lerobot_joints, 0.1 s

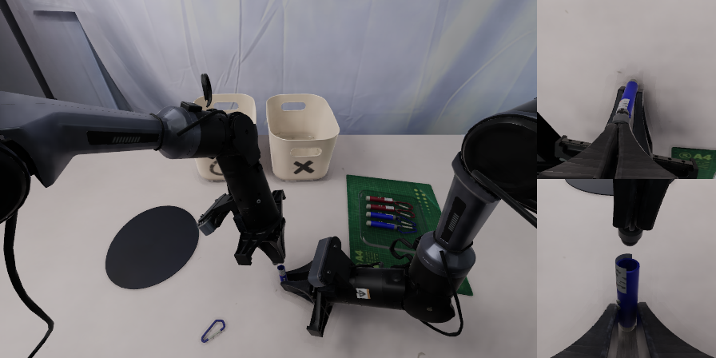R joints 28 123 -19 -41 -67 -5, 220 -41 22, 31 81 -50, 93 -36 -1, 12. L joints -39 116 -80 -28 65 -97, 234 -14 94, -28 -32 -91, 92 -35 -16, 2. Camera -9 1 493, 74 -1 -68, -1 -100 0
{"right_j1.pos": 27.7, "right_j2.pos": 122.6, "right_j3.pos": -19.1, "right_j4.pos": -40.7, "right_j5.pos": -67.0, "right_j6.pos": -4.7, "right_grip.pos": 12, "left_j1.pos": -39.1, "left_j2.pos": 115.8, "left_j3.pos": -79.7, "left_j4.pos": -28.5, "left_j5.pos": 65.0, "left_j6.pos": -97.1, "left_grip.pos": 2}

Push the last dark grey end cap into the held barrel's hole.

{"right_j1.pos": 28.1, "right_j2.pos": 121.6, "right_j3.pos": -19.2, "right_j4.pos": -41.0, "right_j5.pos": -64.4, "right_j6.pos": -3.2, "right_grip.pos": 0, "left_j1.pos": -39.3, "left_j2.pos": 115.5, "left_j3.pos": -79.9, "left_j4.pos": -29.8, "left_j5.pos": 64.7, "left_j6.pos": -97.2, "left_grip.pos": 0}
